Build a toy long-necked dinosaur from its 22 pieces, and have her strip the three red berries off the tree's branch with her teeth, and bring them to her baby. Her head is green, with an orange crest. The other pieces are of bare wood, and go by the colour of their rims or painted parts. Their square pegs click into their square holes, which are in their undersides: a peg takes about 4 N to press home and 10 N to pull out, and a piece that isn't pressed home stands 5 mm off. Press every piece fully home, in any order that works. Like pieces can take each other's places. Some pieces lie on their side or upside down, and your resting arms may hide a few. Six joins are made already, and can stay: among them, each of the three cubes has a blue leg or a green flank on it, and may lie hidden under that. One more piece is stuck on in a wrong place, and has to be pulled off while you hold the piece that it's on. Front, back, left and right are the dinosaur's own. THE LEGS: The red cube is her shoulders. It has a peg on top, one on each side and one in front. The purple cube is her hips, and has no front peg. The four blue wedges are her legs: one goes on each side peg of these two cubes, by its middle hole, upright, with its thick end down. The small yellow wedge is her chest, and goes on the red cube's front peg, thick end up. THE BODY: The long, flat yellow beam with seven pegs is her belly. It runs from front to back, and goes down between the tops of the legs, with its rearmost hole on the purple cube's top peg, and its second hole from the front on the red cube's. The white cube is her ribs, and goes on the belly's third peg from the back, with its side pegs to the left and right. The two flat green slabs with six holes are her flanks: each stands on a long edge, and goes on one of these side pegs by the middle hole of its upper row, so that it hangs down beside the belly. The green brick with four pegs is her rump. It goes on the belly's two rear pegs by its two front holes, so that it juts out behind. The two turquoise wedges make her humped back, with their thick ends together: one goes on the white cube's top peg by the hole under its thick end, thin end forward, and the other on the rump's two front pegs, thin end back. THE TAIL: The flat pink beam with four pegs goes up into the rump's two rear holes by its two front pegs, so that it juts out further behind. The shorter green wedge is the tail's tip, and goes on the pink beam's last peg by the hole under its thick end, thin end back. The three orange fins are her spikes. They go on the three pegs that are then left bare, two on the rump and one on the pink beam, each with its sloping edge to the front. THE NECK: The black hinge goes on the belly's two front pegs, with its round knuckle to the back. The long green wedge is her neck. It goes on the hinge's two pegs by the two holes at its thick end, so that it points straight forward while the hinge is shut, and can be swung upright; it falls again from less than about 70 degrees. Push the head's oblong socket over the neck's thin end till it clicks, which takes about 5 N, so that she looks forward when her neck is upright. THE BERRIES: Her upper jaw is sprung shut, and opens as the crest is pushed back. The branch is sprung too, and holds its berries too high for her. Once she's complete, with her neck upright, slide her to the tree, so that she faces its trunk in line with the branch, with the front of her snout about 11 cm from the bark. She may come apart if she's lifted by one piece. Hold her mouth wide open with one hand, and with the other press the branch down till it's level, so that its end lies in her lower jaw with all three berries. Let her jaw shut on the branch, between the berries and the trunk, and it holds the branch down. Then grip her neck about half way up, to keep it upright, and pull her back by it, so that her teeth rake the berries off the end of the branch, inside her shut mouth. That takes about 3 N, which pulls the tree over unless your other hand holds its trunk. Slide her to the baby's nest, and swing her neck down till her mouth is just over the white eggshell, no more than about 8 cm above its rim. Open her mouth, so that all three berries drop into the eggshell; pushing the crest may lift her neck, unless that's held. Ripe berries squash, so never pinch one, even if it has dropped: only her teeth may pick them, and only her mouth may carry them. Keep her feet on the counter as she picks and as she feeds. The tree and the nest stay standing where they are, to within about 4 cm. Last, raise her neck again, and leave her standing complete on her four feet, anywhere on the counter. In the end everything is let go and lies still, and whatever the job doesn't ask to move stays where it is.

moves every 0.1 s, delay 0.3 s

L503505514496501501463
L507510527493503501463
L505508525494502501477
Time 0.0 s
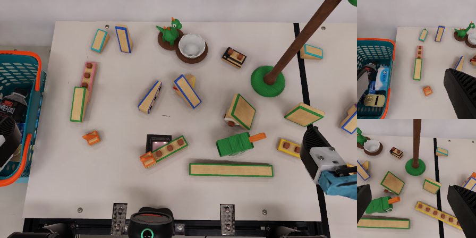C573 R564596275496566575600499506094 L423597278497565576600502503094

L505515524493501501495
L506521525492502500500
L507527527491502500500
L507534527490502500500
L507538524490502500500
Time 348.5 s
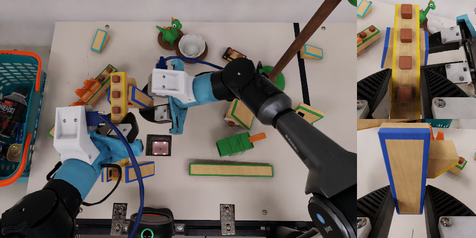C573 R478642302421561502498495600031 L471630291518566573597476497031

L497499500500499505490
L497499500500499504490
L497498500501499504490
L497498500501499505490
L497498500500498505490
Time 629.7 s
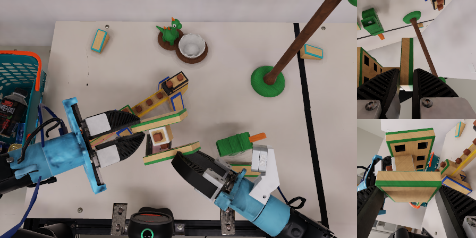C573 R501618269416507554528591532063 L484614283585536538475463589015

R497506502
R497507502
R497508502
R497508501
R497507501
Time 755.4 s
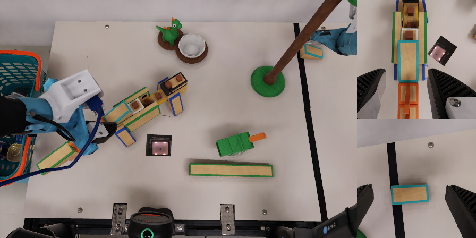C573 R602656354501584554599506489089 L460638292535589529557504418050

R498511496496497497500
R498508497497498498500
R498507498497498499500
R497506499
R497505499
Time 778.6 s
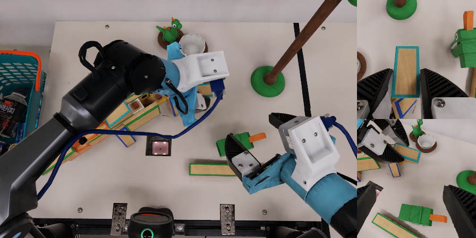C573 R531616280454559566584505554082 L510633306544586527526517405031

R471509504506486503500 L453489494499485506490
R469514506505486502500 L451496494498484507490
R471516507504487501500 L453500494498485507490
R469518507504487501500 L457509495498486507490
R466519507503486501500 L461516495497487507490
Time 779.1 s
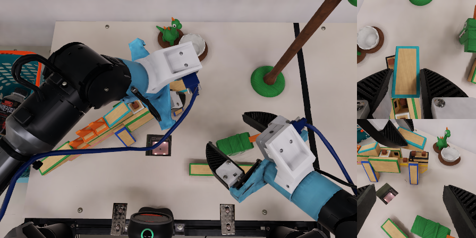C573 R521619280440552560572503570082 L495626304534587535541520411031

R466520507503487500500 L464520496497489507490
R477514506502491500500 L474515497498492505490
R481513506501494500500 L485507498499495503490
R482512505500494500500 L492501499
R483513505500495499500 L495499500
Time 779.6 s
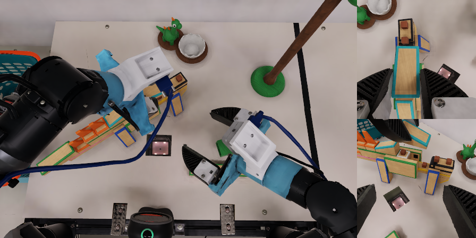C573 R508627282429551549557501582082 L481631302519591536553521418031

R485511504500495499500 L496500499
R487509504500496500500 L496500499
R489507504 L496500499
R489506503500497500500 L496500499
R490506503 L496500499
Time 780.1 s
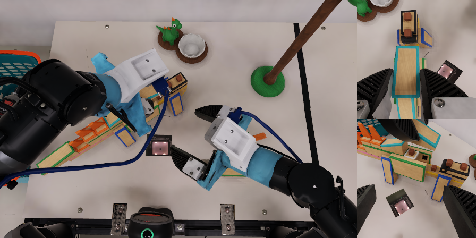C573 R502632283425550544550500586082 L480631302518591536554522419031

R491506503500497499500 L496500499
R491504504 L497500499
R493502503 L497500500
R495501502
R497500502
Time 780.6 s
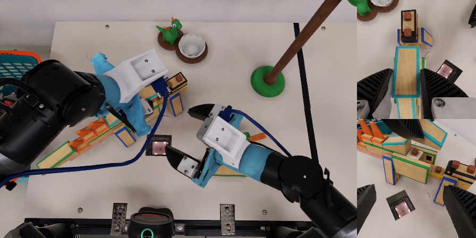C573 R500634284425551542548499588082 L480631301518591537554522419031

R497500502
R497501502
R498501502
R498501502
R498501502
R498501502
R498501502
R498501502
R498501502
R498501502
R498501502 L500501500
R498501502 L500502500
R498501502 L500503500
R498500502 L500505500
R499500502 L501505501
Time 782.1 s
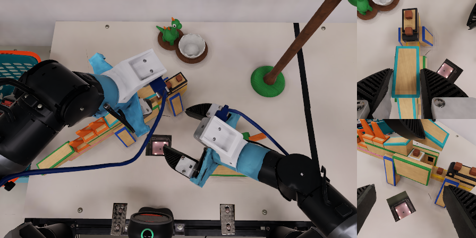C573 R499634284424551541547499588082 L479632301518591536555522419031

L502504503
L503504504
L503503504502501498490
L504504504502501498490
L504503504502501498490
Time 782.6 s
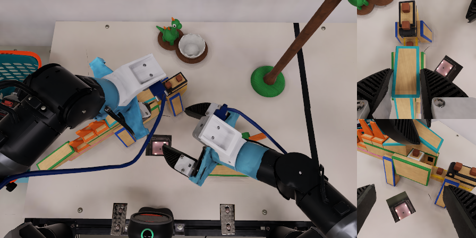C573 R499634284424551541547499588082 L478634300517592535554521419031

L504503504503501498490
L504504504
L503504504
L503504504
L503503504
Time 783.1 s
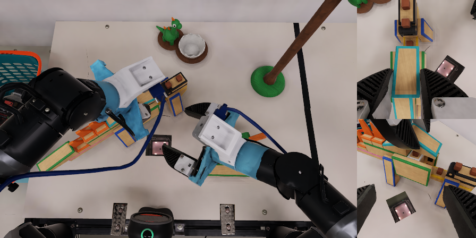C573 R499634285424551541547500588082 L478637300517592535555521419031

L503503504
L503504504
L503504504
L504504504
L504504504
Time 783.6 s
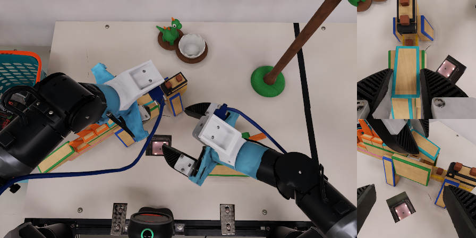C573 R499634285424551541547500588082 L477640301517592536555521419031

L504504504
L503504504
L502505503
L502505503
L501503503
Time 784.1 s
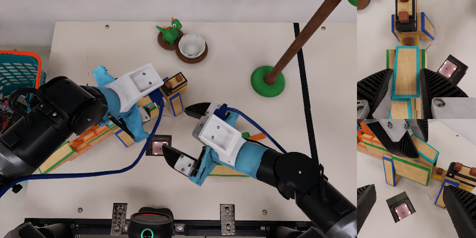C573 R499634285424551541547500588082 L477642301517592536554522419031

L500503503
L498503503
L497503503
L497503503
L496503502
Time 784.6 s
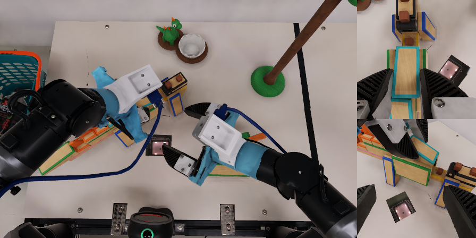C573 R499634285424551541547500588082 L476643301518591537554522419031

L495503502
L495502502
L494502501
L493502501
L493502501
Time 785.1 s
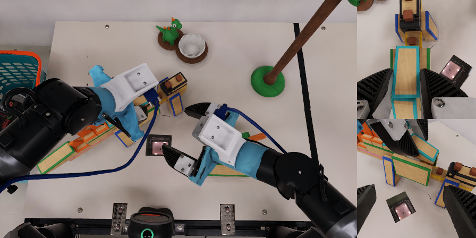C573 R499634285424551541547500588082 L475643302519591538554522419031

L495502500
L495503500
L496503500
L495503500498500498490
L495504500496500495490
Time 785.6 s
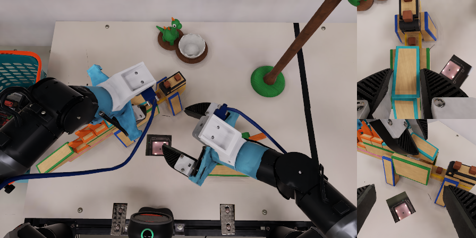C573 R499634285424551541547500588082 L475642302520590537555521419031

L495504501495500492490
L497505500494501491490
L498505500494501490490
L499505500494501490490
L500509499495501494490
L502513499497501497490
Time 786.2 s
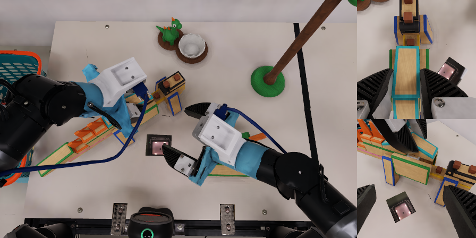C573 R499634285424551541547500588082 L474642302531590532557510418031

L501518497496501500490
L500521495495501502490
L499523492493501503490
L498527490491501503490
L497529489491501504490
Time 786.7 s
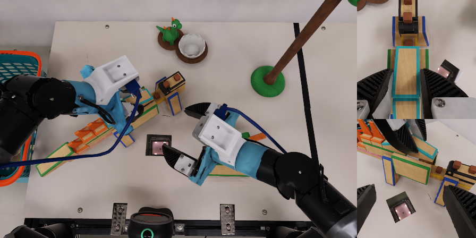C573 R499634285424551541547500588082 L474644302536588530557505418031

L496530487490502504490
L496528487491502504490
L497527487491502504490
L497527488491502504490
L496527487491502504490
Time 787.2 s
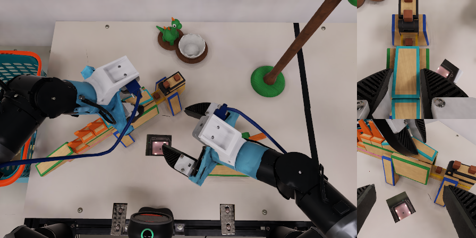C573 R499634285424551541547500588082 L474645302536589529558504418031

L496527488491502504490
L497527488491502504490
L499515494495501502490
L501503500500501500490
L501500501
L501496501500501500490
L501496501
L501497500
L502497501
L502497501
L501497501
L501497501
L502497501
L502497501
L501497501
L501497501
L502497501
L502497501
L502497501
L501497501
L501497501
L502498502
L502497502
L502497502
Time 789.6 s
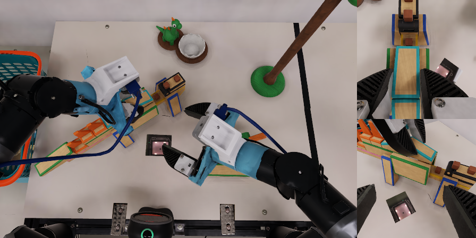C573 R499634285424551541547500588082 L474645302536589529557504418031

L502498502500500500521
L502497502501500500521
L502497502501500500517
L502499502
L503498502
L503498501
L503498501
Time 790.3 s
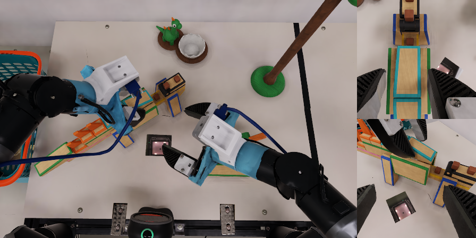C573 R499634285424551541547500588082 L474644302535589529557504418050

L500492499
L496485497
L492476494
L489470492
L492478494
L496489497
L499497500
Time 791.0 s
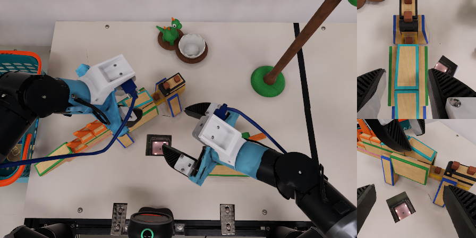C573 R499634285424551541547500588082 L472638300535589529556504417050

hold
hold
L501499501
L502499501
L501499501
hold
hold
L501499501
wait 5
R510501494500495496469
R520502488501490492469
R529504482501485487482
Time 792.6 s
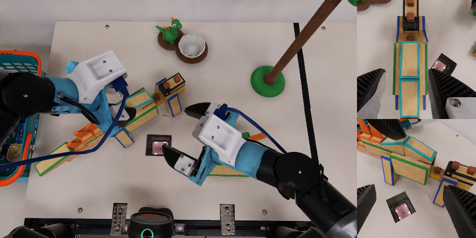C573 R499634285424551541547499588076 L470635299535589529557505418050

R533504479501483484500
R534506480500482483500
R535508482500482482500
R534511485499483482500
R534514488499483481500
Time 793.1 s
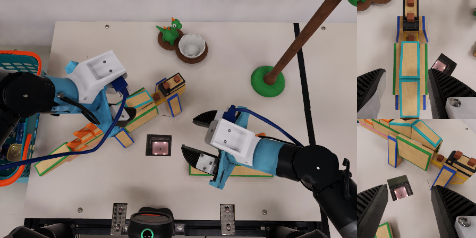C573 R510636280428565527527491596052 L470635299535589529557505418050

R533518492498483480500
R532521494497483480500
R531524497496484479500
R530525499496484479500
R527526501496485481500
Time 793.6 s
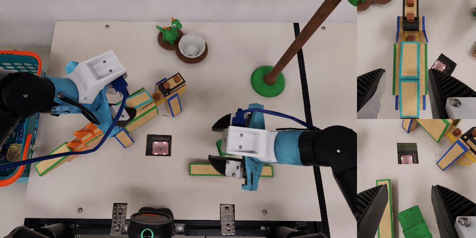C573 R522640277441580512504487599052 L470635299535589529557505418050

R522525501496487483500
R517522500496489486500
R513518500496491489500
R511515500496493491500
R509512500497494492500
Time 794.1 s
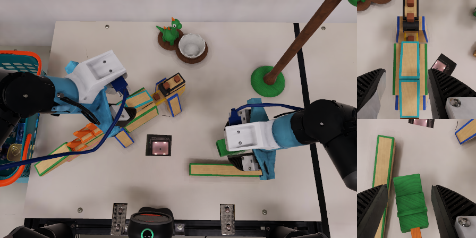C573 R532650280463593499482494598052 L470635299535589529557505418050

R507510499497495493500
R507509499497495494500
R507509498497496495500
R507509498497496495500
R505508498498496495500
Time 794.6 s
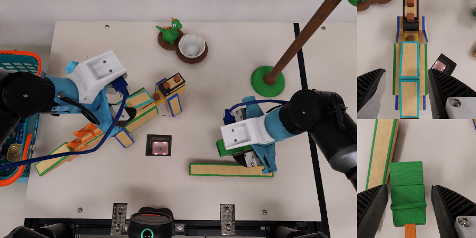C573 R534654281471596494475499597052 L470635299535589529557505418050

R504505498499497497500
R503503497
R503502498
R503502498
R502502498
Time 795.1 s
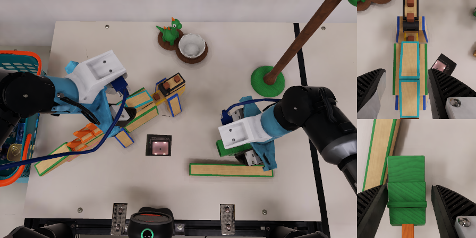C573 R535656281475596491471501596052 L470635299535589529557505418050

R502502497
R502502498
R503502498
R502502498
R502502497
R502502498
R503502498
R503502498
R500511497
R498518496499498499500
R497522496
R497520497
R498515498500499499500
R498512497
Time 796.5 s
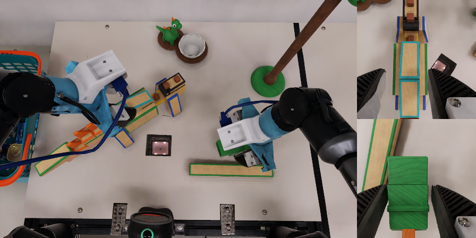C573 R534661281476597490470502595052 L470635299535589529557505418050

R498511496
R498512496
R498512497
R498512497
R498511496
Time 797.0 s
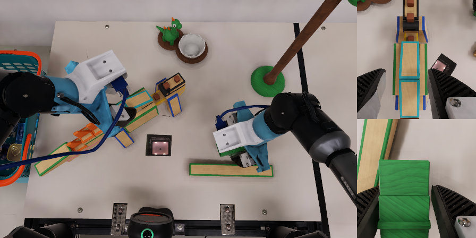C573 R534664281477597491469501595052 L470635299535589529557505418050

R499508496
R500505496
R500504497500500500460
R500504497500500500460
R500503497499500500460
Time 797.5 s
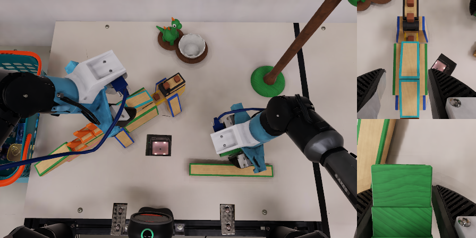C573 R533667281477597491469501595052 L470635299535589529557505418050

R500503496499500500460
R500503496499500500460
R500503497
R500503497
R500503497
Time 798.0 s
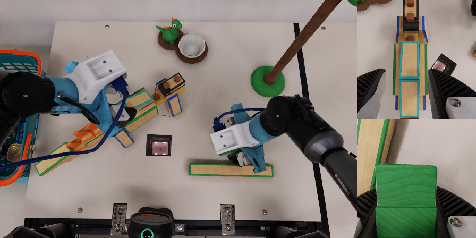C573 R533667281477597491469501595043 L470635299535589529557505418050

R500503497
R500503497
R500503496
R500503496
R500503496
R500503496
R500503496
R500503496
R500503496
R500503496
R500492496 L514497494500505499507
R500482496 L528495488499511499507
R500481497 L528495487499511499500
R501469501504502502490 L530500481499513499500
R502460506509504503490 L532505476499515500500
R503455508511505504490 L534507474499516500500
R504453508512507504490 L533513472499516500500
R505452508512509505490 L530518471500515500500
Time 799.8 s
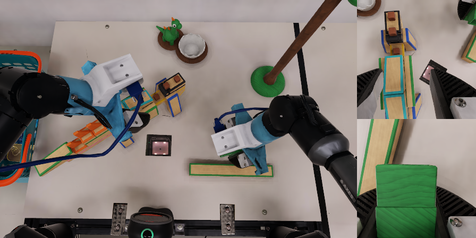C573 R532661279475597493469499595043 L481634295541588524545504411057

R504451507513509506490 L529523471500515500500
R503464505509507504490 L519518480500510500500
R504467505509507504490 L518520481500509500500
R505465505509509505490 L519523479500509500500
R506459506511511506490 L522529474500511500500
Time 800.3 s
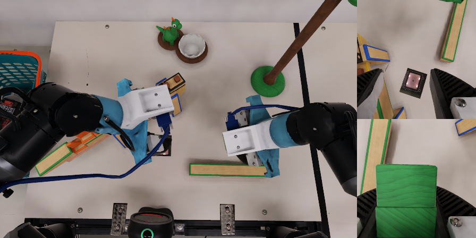C573 R533645282469594510477482596043 L493640284545588514526503403057

R504467505509508504490 L515522481500508501500
R505470505508509504490 L515523481501508501500
R506470504508511505490 L517526480501508500500
R508466505510513505490 L520531476501509500500
R506472504508510504490 L514524482500507501500
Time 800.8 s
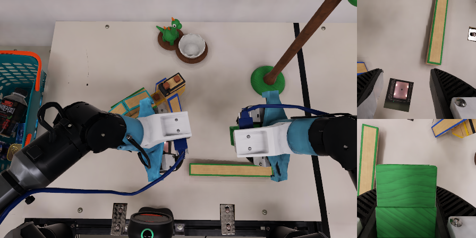C573 R535635283466591523488472595043 L500648277546588509515503401057

R507477504506510504490 L512521484500506501500
R508482504505510503490 L511520486501505501500
R508483504505511503490 L511521485501505500500
R507484504504510502490 L509519486500505501500
R508486504504509502490 L507516488500504501500
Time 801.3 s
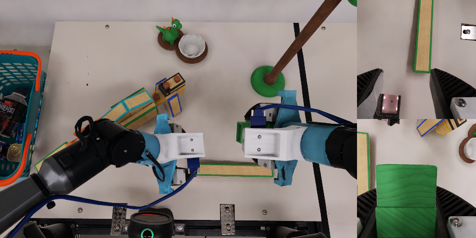C573 R537628283464587533502466594043 L507658269547588505505503400057

R508488504504508501490 L506513490500503501500
R507488504505506501490 L504511491501503500500
R508491503503508500490 L502508493
R510493501501510499490 L500506495
R512495500499512499490 L499504496
